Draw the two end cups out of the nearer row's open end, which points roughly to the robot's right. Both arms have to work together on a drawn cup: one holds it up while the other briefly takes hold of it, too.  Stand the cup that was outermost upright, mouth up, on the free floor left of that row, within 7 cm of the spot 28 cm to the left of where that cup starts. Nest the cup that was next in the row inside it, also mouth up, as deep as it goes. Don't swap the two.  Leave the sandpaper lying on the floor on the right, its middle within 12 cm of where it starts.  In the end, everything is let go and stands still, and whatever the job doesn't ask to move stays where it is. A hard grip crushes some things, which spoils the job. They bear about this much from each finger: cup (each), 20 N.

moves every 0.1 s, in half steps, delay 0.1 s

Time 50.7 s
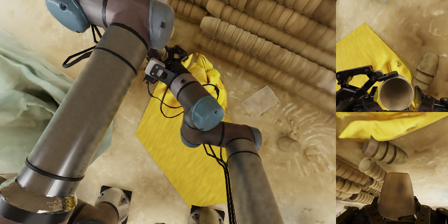C585 R479642307451550571418500443065 L482641303526589463477543587072

L503510497
L503510497
L503510497
L501508498
L501506498
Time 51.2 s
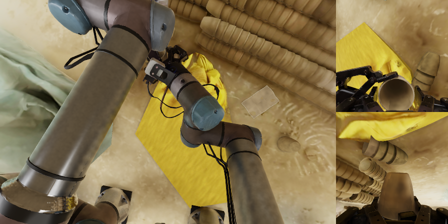C585 R479642307451550571418500443065 L482642302526589463477543587072

L501504498500500500493
L502502500500500500493
L500500500500500500493
hold
hold
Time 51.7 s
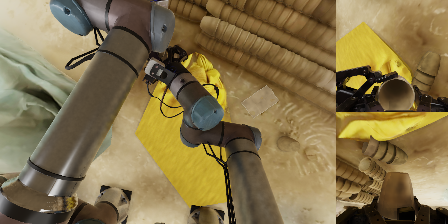C585 R479642307451550571418500443065 L482643302526589463477543587066

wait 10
R500500500500500500506
R500500500500500500506
R500500500500500500506
R500500500500500500506
hold
